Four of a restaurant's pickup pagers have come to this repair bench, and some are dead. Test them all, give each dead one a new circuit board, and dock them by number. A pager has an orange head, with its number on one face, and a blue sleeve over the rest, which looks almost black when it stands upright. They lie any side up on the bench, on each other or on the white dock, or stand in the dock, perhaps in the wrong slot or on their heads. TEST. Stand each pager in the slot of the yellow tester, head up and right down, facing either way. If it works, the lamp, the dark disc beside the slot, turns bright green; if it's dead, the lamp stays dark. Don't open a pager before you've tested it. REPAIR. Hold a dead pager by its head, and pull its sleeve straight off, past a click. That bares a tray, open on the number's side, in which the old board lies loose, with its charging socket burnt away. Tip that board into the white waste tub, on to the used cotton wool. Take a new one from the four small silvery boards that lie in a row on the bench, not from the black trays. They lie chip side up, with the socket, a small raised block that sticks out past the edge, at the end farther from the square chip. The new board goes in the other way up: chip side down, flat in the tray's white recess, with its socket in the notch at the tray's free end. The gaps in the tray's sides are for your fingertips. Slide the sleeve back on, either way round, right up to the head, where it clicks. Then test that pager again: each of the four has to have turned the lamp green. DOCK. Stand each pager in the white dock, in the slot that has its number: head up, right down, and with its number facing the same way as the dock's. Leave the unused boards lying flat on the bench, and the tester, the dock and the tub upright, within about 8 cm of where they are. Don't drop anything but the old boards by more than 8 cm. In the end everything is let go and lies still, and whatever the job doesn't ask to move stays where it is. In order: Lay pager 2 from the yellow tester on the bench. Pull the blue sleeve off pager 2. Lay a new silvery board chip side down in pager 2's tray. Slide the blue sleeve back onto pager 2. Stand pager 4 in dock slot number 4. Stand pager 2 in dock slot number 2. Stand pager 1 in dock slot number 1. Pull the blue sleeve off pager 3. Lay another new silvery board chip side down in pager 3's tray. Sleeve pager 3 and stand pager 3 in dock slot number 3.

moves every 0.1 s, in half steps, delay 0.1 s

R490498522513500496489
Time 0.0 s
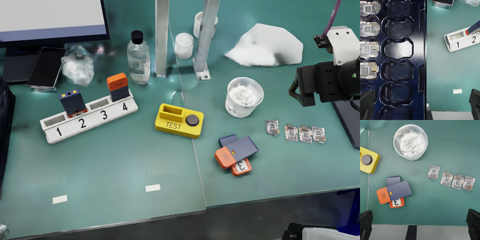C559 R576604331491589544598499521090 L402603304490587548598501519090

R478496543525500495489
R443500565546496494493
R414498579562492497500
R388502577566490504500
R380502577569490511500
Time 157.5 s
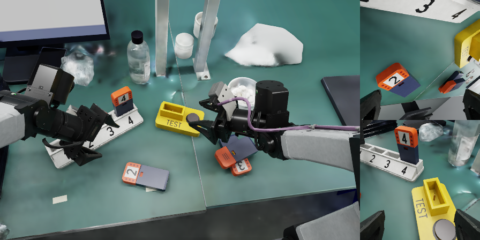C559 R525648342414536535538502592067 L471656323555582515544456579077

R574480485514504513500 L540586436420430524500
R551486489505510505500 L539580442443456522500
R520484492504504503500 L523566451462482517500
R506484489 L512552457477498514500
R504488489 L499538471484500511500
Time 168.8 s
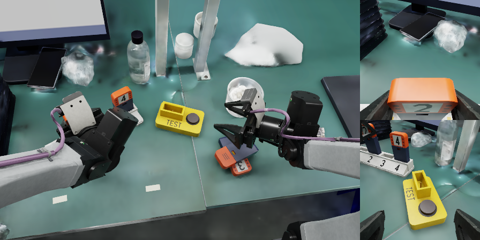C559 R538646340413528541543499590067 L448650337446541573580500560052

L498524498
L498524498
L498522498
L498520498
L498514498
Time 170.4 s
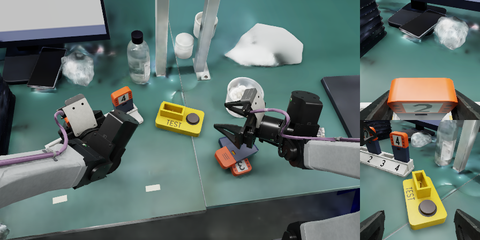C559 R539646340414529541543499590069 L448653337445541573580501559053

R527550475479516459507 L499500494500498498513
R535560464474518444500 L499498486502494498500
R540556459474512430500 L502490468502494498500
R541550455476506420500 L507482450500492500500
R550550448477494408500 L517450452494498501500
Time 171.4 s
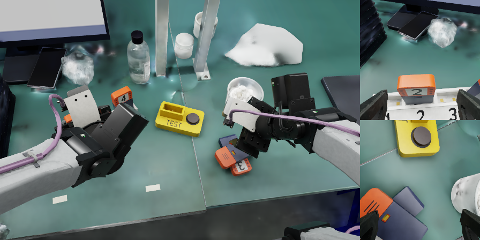C559 R551651334473589537522468592078 L456636333456552574587503549065

R561542467477436376500 L557460511460588462500
R558536474478432380500 L559456511472594462500
R546538482481434393500 L561446509493598464500
R535542486485436406500 L563434510509602463500
R524546480486454434500 L559434509526604468500
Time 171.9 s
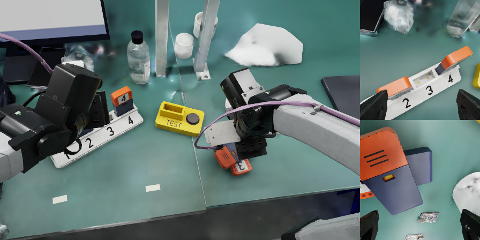C559 R554658332518594528470478593078 L459631335498570572599492511065

R515548476486470457500 L557432509538604471500
R515538472486486475500 L556432504555606478500
R518530469485492483500 L555424502569606480500
R518520471486496487500 L550422493584606485500
R517518475488496488500 L545418490598606490500
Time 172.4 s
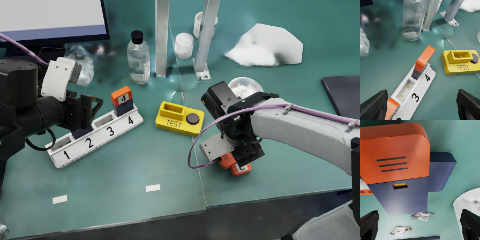C559 R554663331530591529454488588078 L461629337543556571589483459065

R515518474488496488500 L532440490589592492500
R515518474488496488500 L522466492578578496500
R515518474488496488500 L511496494545550496500
R515518474488496488500 L503510496519526495500
R514514478490496490500 L507494495511516494500
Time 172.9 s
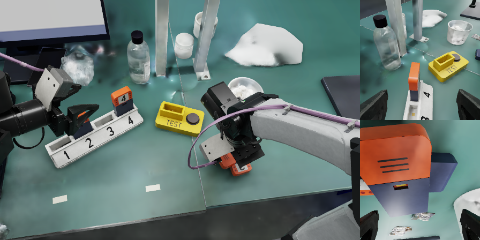C559 R554663330531591528453489588078 L460631338570532563567500426065

R511510484491498492500 L507482495509512494500
R508504489495498495500 L509480494509512494500
R505502495 L507482493507512495500
L507484493507512495500
L507484493507510495500
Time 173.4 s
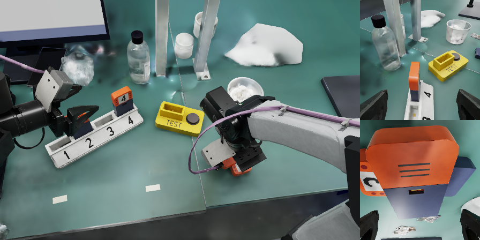C559 R556665328534591525452494587078 L460631338572531562565501424065

L507484495505510495500
L507488495505508497500
L504492499
L502494500
L502496502
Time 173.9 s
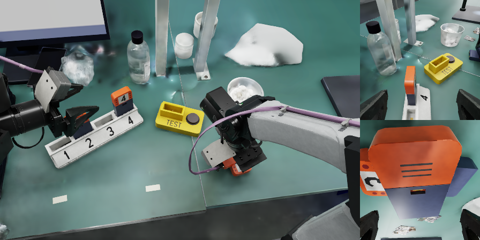C559 R556665328534591525451494587078 L461629337575528560562501421065

L500496502
L499496504
L499496504
L499496504
L499496504
L499498504
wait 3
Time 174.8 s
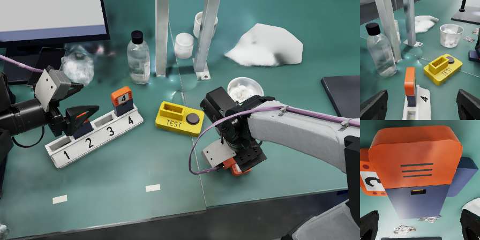C559 R556665328534591525451494587078 L461629337576527559561502421065

R503502505500500498500
R507506507501498496500
R510514510499498496500
R512524514497496493500
R514532513493498493500
R514534511493500495500
R513526507493502495500
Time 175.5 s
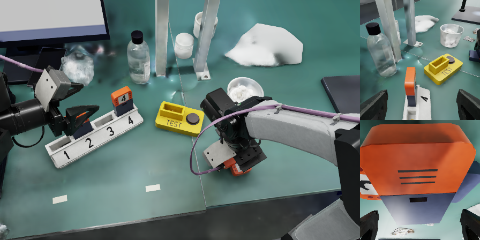C559 R557668329536590523450498586078 L461629337575528560562502421065

R511520504494504497500
R507512503
R505508505
R503504505
R501504504
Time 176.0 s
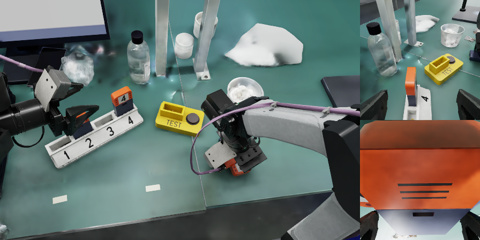C559 R559671329538590520451501587078 L461629337575528560562502421065

R501504504
R501504504
R501504504
R499502504
R499500504
R497498504
R497498504
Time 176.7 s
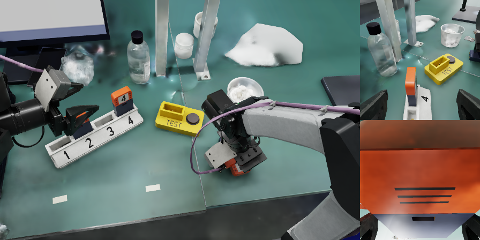C559 R559672329538590520451502587078 L461629337575528560562502421065

R497498504
R497498504
hold
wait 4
R500500498500500500460 L514500488509502508513
R500500498500500500460 L529502477517504517513
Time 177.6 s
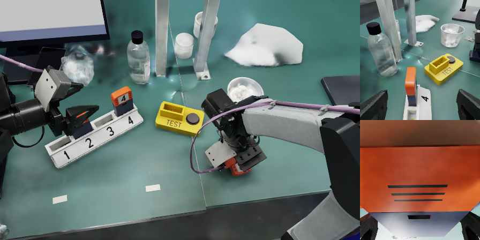C559 R559672329538590520451501587069 L461629337575528560562502422068

R500500498500500500460 L559498444533514531507
R500500498500500500460 L590496411545522541500
R500494490496500499460 L609488386553532541500
R497488483494498501460 L614486379556536539500
R460470472491504527490 L602492389543534529500
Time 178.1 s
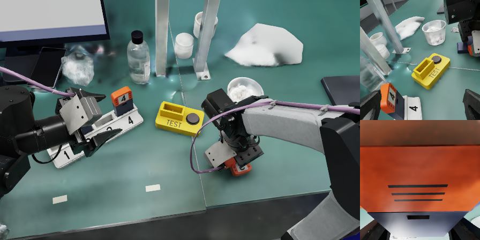C559 R559672329538590520451502587053 L478628324579529554546531417078

R421452465490510555490 L591498397531532518500
R369420473498514595490 L556504429515522509500
R330394484505518625490 L529508453501514504500
R317380488509510638490 L507508475
R313376489508502644490 L499508484
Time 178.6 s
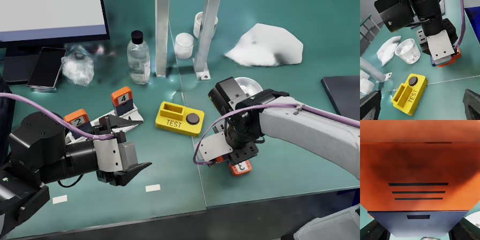C559 R544661325500598518459484590053 L494626308587528542525548416078

R322380485506488640490 L494506487
R329380478505476635490 L494504487
R340384474507462625490 L494504487
R351382472510454618490 L494504487
R367396469511448604490 L496506489
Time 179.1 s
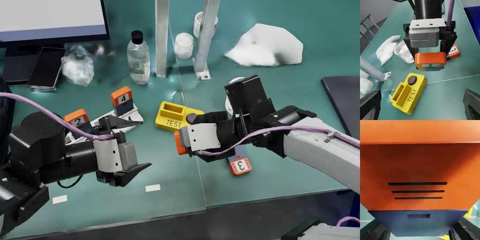C559 R517647322433573516476458588053 L494626308586528542525548416078

R380410465509444591490 L498510491
R398446467502450565490 L499508496
R415470464496456544490 L501504496
R440476472497470526490
R458474484501482516490
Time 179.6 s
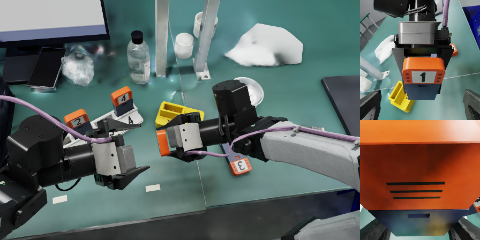C559 R500645318410544496473453584053 L493627307586529541525547415078

R471460494507488516490
R476458496507490516490
R481462494505492515490
R481464494505492515490
R481466492505492515490
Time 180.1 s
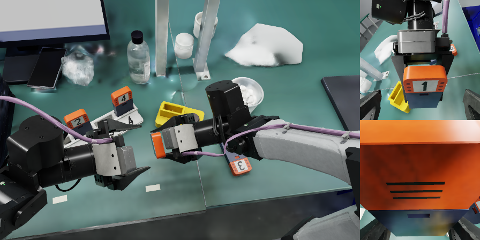C559 R498645318410544493471453584053 L493626306586529541525547415078

R481466492506492513490
R485470493504492513490
R491476496502494509490
R494482501503498507490
R498490502
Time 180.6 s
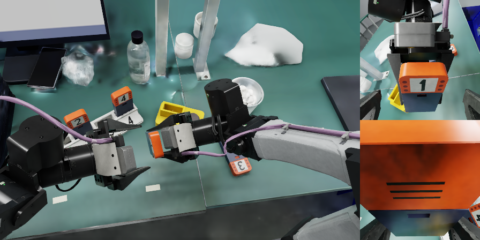C559 R496641317408539491471450582053 L493627306586529541525547415078

hold
hold
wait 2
L505494507505498497500
L508488512507498493500
L517486517512498490500
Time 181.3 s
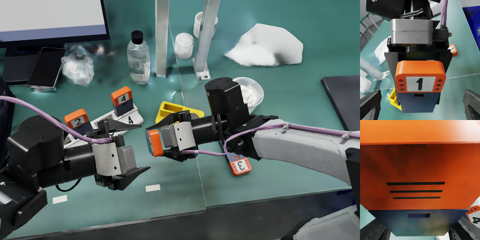C559 R495640317408537491472449581053 L494626306586528542525547415078

L524486523514498490500
L528500524512498492500
L529508522509498494500
L523514517505500497500
R502504498 L519520510502502500500
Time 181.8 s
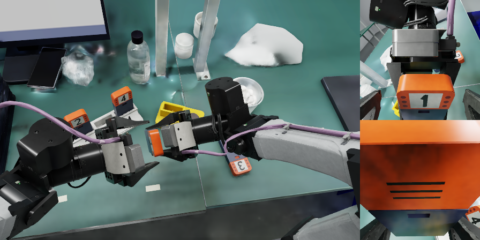C559 R495640317408537491472449581053 L499626309588522543527551418078

R502504498 L511514506
R502504498 L507508507
R502506498 L503506507
R502506498 L503506507
R502506500 L503506507
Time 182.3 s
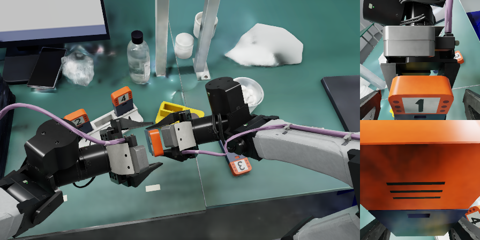C559 R496640317408537491472449581053 L499627309588522542527551418078

L503508507
L503506507
L501502504
L502496502
L500494502
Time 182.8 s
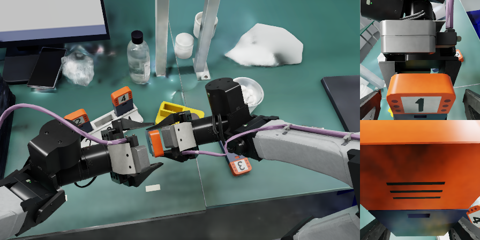C559 R496640317408538491472449581053 L500629309588523542526550418078

L500496502
L500496502
L500496502
hold
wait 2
L500498500500500500460
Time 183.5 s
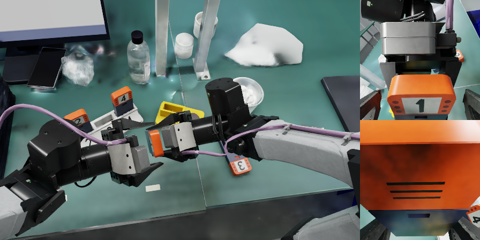C559 R496640317408538491472449581053 L500628309588523542526551418078

L500500500500500500460
L500500500500500500460
L500500500500500500460
L500500500500500500460
L500500500500500500460
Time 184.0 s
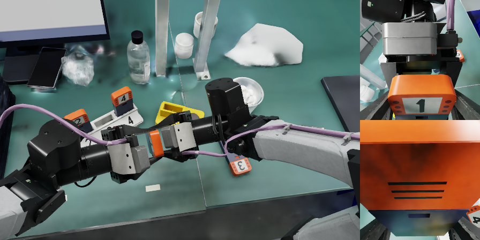C559 R496640317408538491471449581053 L500628309588523542526551418052

hold
hold
R500500500500500500522
R502500500500500500522
R513500494498498498520
R525502488498494498500
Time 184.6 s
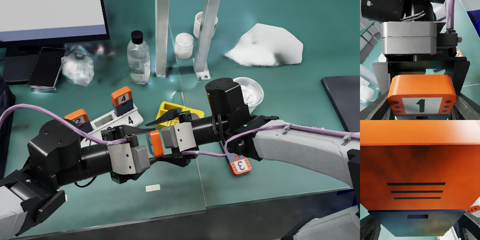C559 R496640317408538491471449581073 L500629309588523542526551418052

R543492496492500500500
R562478506485508503500
R587474537470534511500 L499498506500496498490
R602478562452556517500 L498498512498494498490
R623496580434574526500 L491498547487468492490
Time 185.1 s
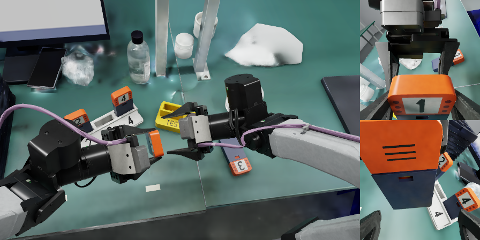C559 R506638322407536500482454587074 L500629310587523543526551418052

R631502592424584535500 L487494581476446485490
R629512583435578535500 L488484618469418472490
R620516575449568533500 L490470639467400459490
R585520548470544521500 L493466643471394448490
R556530527480524508500 L490466641475392440490
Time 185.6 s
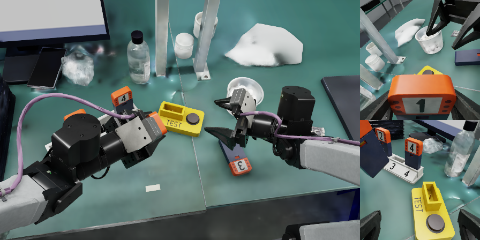C559 R533642338412528537537492593074 L500632325569528567558534426052

R525520507489508504500 L489470634484392436490
R510512500 L491472626490394435490
R505508497 L506476609496418444490
R501506494 L517480595500440457490
R501506496 L519490563503466474490
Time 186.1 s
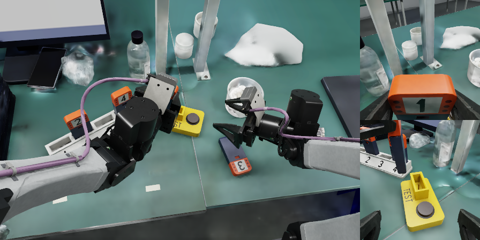C559 R538645341414528542543497590074 L505632350530522593595505468052

R501506496 L522502535503486486490
R501506496 L515516507499496494490
R501504496 L513522498
L511518498499498494490
L509518498499498496490
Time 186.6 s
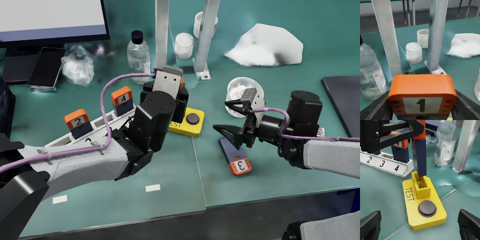C559 R538646340413528541543499590074 L508636355523522595597500476052

L507514497
L507508497
L505502497
hold
L502496498
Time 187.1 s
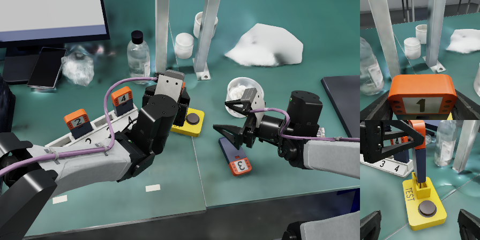C559 R538646340413528541543499590074 L509638355524524594597500476052

hold
hold
hold
hold
hold
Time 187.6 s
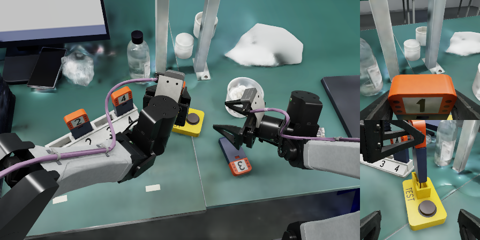C559 R538646340413528541543499590074 L509637355523522595597499477052

hold
hold
L498504500
L498504500
L498504500
L500504500
L500504500
L500504500
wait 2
L498502500
L498504502
L498506502500498502490
L498506502
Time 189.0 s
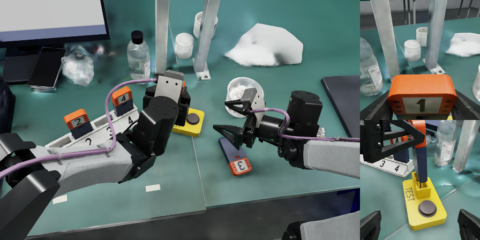C559 R538646340413528541543499590074 L509638355523522595597498477052

L498510502
L498508502500498502490
L498510502498498502490
L498512502
L498516502497498504490
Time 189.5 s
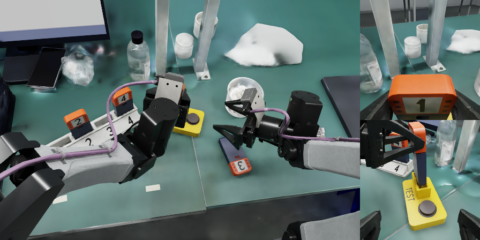C559 R538646340413528541543499590074 L509640355522523595597499477052

L498518502
L498522502497498504490
L498526502495498505490
L498540502493498507490
L496550499490498508490
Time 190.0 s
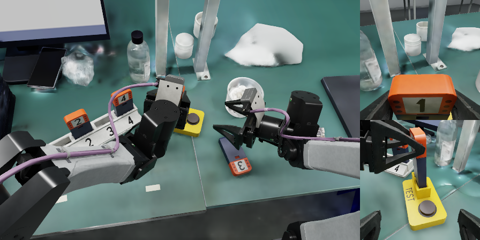C559 R538646340413528541543499590074 L509643355522524595597499477052

L498554500490500510490
L498554500490500512490
L500538500494500511490
L502526502496502509490
L502516502497502507490
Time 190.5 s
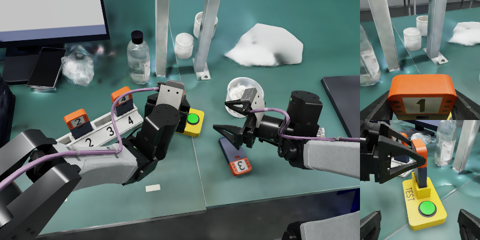C559 R538646340413528541543499590074 L509648356522525594597500477052

L501508504497500506490
L501506504
L501506504
L499506504
L499506504
L502506502
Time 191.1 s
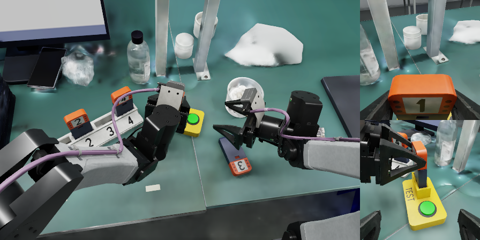C559 R538646340413528541543499590074 L509648356522526594597501477052

L502504502
hold
hold
hold
hold
